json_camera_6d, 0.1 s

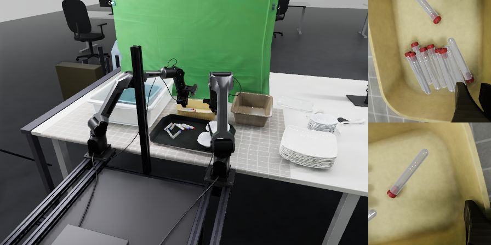R 183 -60 1532, 10 66 75, 89 27 -36, 8. L 6 -107 1541, 20 73 66, -31 68 -66, 18. Camera 774, 0 -87 -50
{"right": {"position": [0.183, -0.060, 1.532], "rotation": [0.444, -0.703, 0.555, 0.890, 0.275, -0.363], "gripper": 0.008}, "left": {"position": [0.006, -0.107, 1.541], "rotation": [0.930, 0.073, -0.360, -0.310, 0.681, -0.663], "gripper": 0.018}}

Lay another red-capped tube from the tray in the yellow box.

{"right": {"position": [0.183, -0.060, 1.532], "rotation": [0.444, -0.703, 0.555, 0.890, 0.275, -0.363], "gripper": 0.002}, "left": {"position": [0.005, -0.091, 1.515], "rotation": [0.877, 0.147, -0.458, -0.440, 0.630, -0.640], "gripper": 0.018}}
